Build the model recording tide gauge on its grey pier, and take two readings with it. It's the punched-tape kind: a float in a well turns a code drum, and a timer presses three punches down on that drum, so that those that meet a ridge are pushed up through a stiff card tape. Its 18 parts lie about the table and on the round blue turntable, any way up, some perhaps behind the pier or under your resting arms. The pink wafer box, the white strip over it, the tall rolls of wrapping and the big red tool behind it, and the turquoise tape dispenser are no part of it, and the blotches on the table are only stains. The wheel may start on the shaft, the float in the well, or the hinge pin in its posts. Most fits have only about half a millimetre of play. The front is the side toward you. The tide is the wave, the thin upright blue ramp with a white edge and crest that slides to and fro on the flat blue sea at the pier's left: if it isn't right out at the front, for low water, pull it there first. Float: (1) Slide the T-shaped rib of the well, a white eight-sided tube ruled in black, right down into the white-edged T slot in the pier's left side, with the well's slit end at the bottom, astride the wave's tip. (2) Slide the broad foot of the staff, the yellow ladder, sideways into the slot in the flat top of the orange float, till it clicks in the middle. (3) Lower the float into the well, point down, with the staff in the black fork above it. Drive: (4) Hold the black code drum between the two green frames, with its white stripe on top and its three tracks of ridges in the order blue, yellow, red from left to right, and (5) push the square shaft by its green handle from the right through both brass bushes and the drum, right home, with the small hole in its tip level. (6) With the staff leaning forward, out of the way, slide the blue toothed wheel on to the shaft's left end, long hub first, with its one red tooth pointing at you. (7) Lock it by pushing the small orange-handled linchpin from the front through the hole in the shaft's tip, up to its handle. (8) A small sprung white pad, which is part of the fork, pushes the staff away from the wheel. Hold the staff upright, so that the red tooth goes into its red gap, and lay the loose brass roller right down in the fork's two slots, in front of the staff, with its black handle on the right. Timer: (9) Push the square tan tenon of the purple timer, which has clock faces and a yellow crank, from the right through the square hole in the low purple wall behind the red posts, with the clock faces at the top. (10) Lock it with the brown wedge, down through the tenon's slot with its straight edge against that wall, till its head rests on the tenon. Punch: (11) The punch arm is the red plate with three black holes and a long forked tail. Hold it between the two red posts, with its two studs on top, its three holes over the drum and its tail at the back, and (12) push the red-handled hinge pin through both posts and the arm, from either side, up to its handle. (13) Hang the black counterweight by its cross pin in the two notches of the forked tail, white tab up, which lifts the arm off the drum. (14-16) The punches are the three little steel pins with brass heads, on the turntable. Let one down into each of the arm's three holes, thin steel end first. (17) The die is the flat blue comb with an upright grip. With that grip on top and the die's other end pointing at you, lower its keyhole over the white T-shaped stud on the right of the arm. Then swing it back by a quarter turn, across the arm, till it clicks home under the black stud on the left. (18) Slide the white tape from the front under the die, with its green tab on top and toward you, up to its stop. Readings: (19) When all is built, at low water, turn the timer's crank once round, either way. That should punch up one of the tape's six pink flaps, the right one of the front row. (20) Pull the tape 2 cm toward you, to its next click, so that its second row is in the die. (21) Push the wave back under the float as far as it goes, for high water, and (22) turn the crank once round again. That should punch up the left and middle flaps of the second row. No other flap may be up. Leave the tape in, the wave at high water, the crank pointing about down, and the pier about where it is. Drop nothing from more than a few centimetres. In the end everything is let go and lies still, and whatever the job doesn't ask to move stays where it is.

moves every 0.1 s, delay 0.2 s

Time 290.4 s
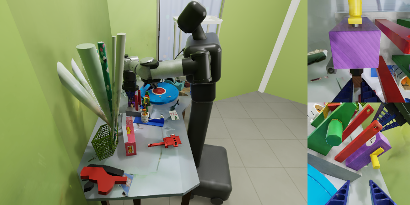C535 R478692570447522418434429523029e574637630 L456690535500600500598500480012e492608484

L501503503
L502503503
L501502501
hold
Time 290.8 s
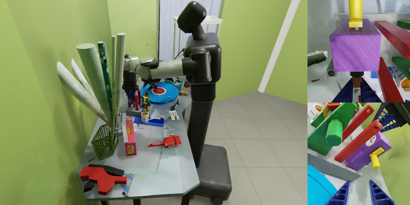C535 R478692570447522418434429523029e574637630 L457691536500600500598500480012e492608485

L501503500
L501504500
L501504500
L501504500
L501504500
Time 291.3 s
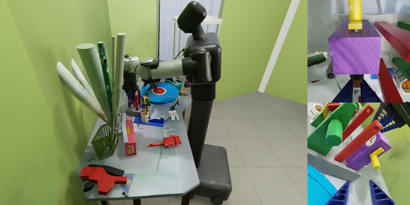C535 R478692570447522418434429523029e574637630 L456692536500600500598500480012e492609485

L501504500
L501504500
L501503500
L501504500
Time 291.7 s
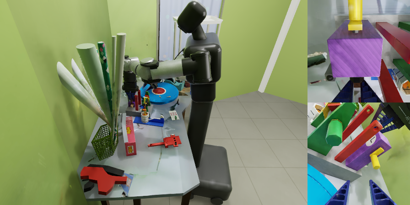C535 R478692570447522418434429523029e574637630 L457693536500600500598500480012e492609485

L501505500
L501504499
L501503500
L500504500
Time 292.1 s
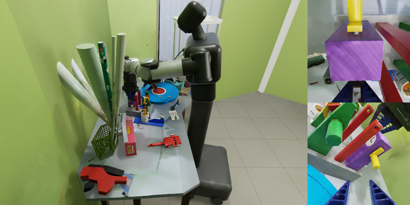C535 R478692570447522418434429523029e574637630 L457694536500600500598500480012e492610485

L501504500
L501502499
hold
hold
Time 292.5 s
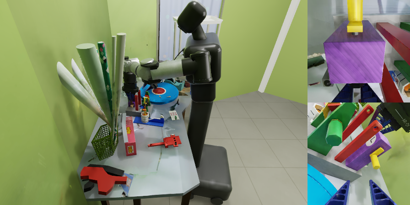C535 R478692570447522418434429523029e574637630 L457694536500600500598500480012e492610486

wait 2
L500503500
L500504500
L501504501
L501503501
L500503501
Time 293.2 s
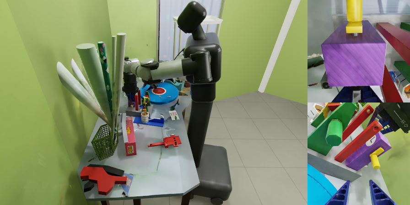C535 R478692570447522418434429523029e574637630 L457695536500600500598500480012e492611486

L501504500
L501504501
L501503501
L501503501
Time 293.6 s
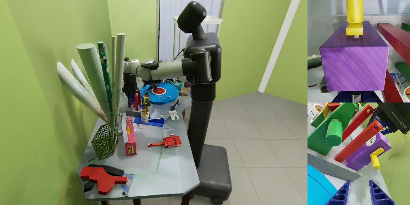C535 R478692570447522418434429523029e574637630 L456696536500600500598500480012e493611486

L501504500
L501504500
L501504501
L500500500
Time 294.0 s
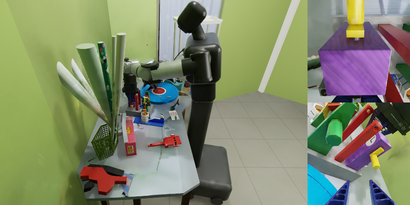C535 R478692570447522418434429523029e574637630 L456697536500600500598500480012e493612487

L500500500
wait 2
L501501500
L501503500
L501503501
L500500500
hold
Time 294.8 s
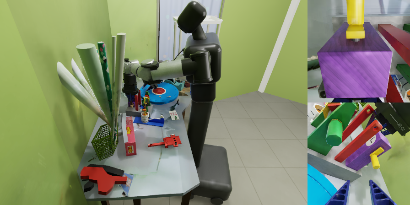C535 R478692570447522418434429523029e574637630 L456698536500600500598500480012e493612487

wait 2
L500501500
L501503501
L501503501
L501504501
L500500500
hold
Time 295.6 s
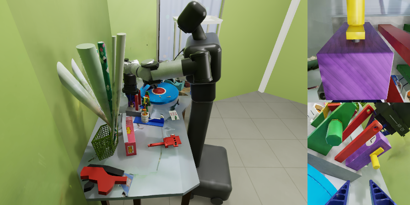C535 R478692570447522418434429523029e574637630 L456698536500600500598500480012e493612487

hold
hold
L500500500500500500514
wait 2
L502501501500500499493
L502501501500500500492
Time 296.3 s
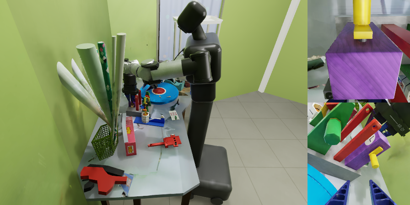C535 R478692570447522418434429523029e574637630 L456698536500600500598500480021e493612487

L500500501500500500495
hold
hold
hold
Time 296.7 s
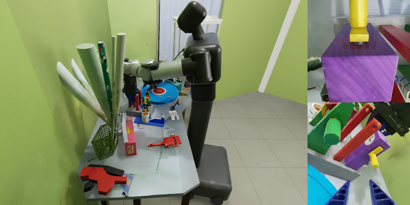C535 R478692570447522418434429523029e574637630 L457698536501600500598499480016e493612487

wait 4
L501500500500500499500
L502500501500500498500
hold
hold
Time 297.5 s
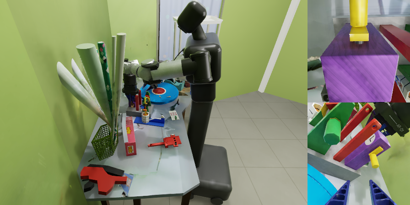C535 R478692570447522418434429523029e574637630 L457698536502600500598498480016e493612488

hold
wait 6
L500494499
L500487499
L499480500
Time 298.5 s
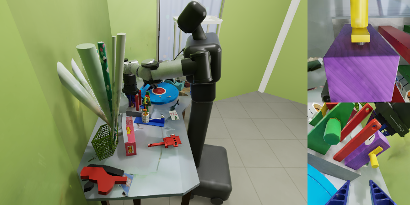C535 R478692570447522418434429523029e574637630 L457697536503600500598497480015e493611488

L499478500
L499486500
L499496499
hold
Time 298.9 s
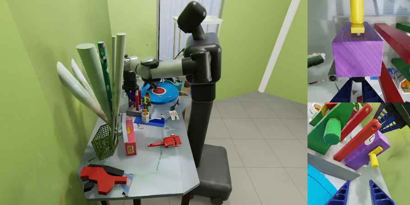C535 R478692570447522418434429523029e574637630 L457690536502600500598498480015e492608487

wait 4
L499500498499499500500e500500500
L497498494499496501500e499498495
L495496488499493502500e496497487
L493494481499490504500e495495479
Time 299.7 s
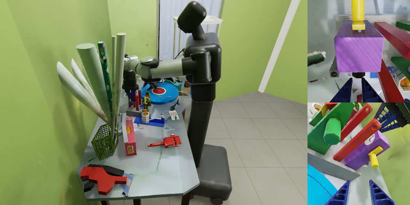C535 R478692570447522418434429523029e574637630 L457690535502600500598498483015e492608485

L494495476499487504500e494494473
L496495472499486504500e495493469
L499494469499485505500e496492465
L502495466499484505500e498491463
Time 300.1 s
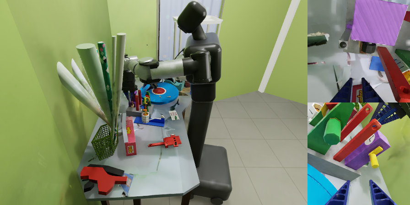C535 R478692570447522418434429523029e574637630 L454687526497600498600503502015e490605475

L506496464499484504500e500490463
L509496463499483504500e502490463
L512496465499484504500e504490465
L514497468499486503500e505490468
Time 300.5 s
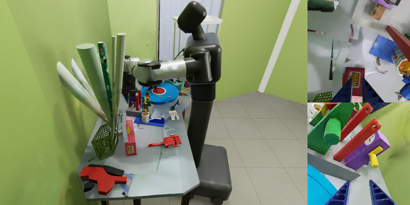C535 R478692570447522418434429523029e574637630 L456685510491599495595510529015e490601461

L515498471500488502500e506491472
L514499476500490502500e506492477
L511500482500492501500e505495484
L506500490500496501500e503497492
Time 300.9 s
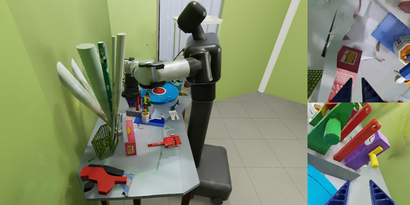C535 R478692570447522418434429523029e574637630 L461684498488599493587514547015e492598449

L502500496e501499497
hold
hold
hold
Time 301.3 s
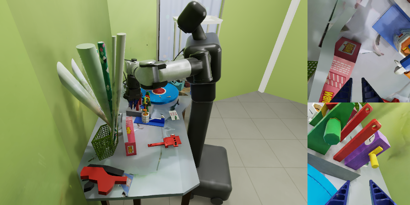C535 R478692570447522418434429523029e574637630 L463684496488599492585514550015e493597445

hold
L503504496500498499500e501501498
L512514486501491497500e504503489
L526526472502482494500e510505477
L540536460503475491500e516507467
L553539453503469488500e522506461
